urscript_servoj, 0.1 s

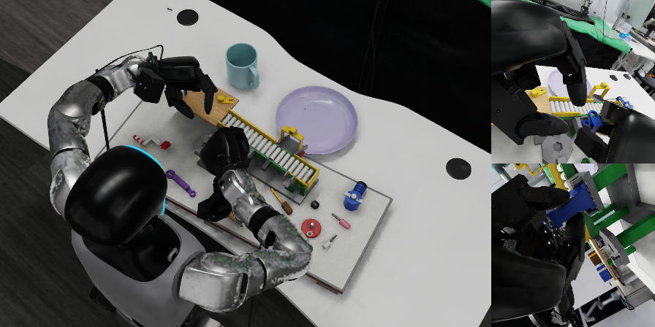R joints -52 -27 79 5 -82 17 1, 336 43 136, 72 -6 -69, 10 100 1, 15, tips -9 74 129, -7 98 127, -48 45 62. L joints -60 57 -74 44 -40 -46 -21, 331 130 224, -24 -57 -79, -65 69 -31, 25, tips 5 -73 130, 6 -102 130, -40 -46 63. Camera -286 -384 1383, 42 27 -86, 55 -84 0
servoj([-0.9119, -0.4774, 1.3864, 0.0908, -1.4275, 0.2996, 0.0097]) # right
rq_move(218) # right
set_thumb([-0.009, 0.074, 0.129]) # right
set_index([-0.007, 0.098, 0.127]) # right
set_middle([-0.048, 0.045, 0.062]) # right
servoj([-1.0460, 0.9983, -1.2994, 0.7726, -0.6909, -0.8088, -0.3578]) # left
rq_move(191) # left
set_thumb([0.005, -0.073, 0.130]) # left
set_index([0.006, -0.102, 0.130]) # left
set_middle([-0.040, -0.046, 0.063]) # left

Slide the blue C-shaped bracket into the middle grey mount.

servoj([-0.9307, -0.4678, 1.3725, 0.1366, -1.3957, 0.2738, -0.0128]) # right
rq_move(255) # right
set_index([-0.007, 0.099, 0.128]) # right
rq_move(199) # left
